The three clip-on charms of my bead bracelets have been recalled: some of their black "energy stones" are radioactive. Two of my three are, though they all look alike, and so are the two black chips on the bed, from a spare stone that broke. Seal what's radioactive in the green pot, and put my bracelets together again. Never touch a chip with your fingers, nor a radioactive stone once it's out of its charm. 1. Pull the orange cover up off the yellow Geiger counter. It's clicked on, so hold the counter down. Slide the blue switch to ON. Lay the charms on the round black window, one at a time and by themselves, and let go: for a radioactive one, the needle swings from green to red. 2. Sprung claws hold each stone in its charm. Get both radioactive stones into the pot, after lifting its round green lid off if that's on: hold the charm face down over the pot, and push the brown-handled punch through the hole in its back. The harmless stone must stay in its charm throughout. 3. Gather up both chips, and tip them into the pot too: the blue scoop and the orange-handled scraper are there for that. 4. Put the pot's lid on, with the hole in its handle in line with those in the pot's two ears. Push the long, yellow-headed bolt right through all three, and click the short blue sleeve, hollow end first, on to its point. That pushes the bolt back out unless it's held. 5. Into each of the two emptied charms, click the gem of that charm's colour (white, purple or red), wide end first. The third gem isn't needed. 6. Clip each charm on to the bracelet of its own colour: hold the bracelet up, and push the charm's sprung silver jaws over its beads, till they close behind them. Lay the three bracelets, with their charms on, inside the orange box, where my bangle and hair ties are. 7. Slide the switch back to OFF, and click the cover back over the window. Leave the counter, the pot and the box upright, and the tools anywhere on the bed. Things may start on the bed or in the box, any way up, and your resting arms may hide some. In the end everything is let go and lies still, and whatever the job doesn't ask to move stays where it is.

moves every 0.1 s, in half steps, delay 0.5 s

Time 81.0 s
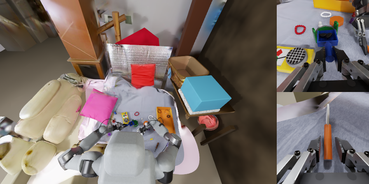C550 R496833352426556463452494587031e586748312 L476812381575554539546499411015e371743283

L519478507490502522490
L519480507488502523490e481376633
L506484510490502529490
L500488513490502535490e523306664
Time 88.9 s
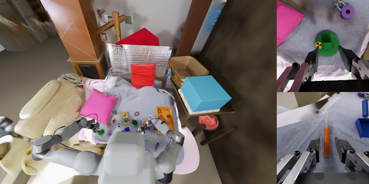C550 R499826353426556463452494587031e592740316 L392817366525596511538501408039e354690290

L504556499
L500552497
L499538498
L499528498
L498514501498500501461
L497506500498500501461
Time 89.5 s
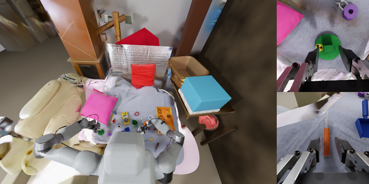C550 R499826353426556463452494587031e592740316 L394824367525596512539501408039e355691293

L497502500500500500471
L497500500500500500475
L497500500500500500475
L497500500500500500475
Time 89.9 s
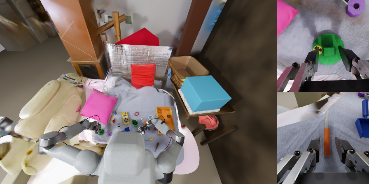C550 R499826353426556463452494587031e592740316 L394829366525596511538501408030e356693297

L497472500
L497446500
L540436516502510499490
L583440530502522499490
L612448537502530499490e512508539
L616454538502532499490e518512550
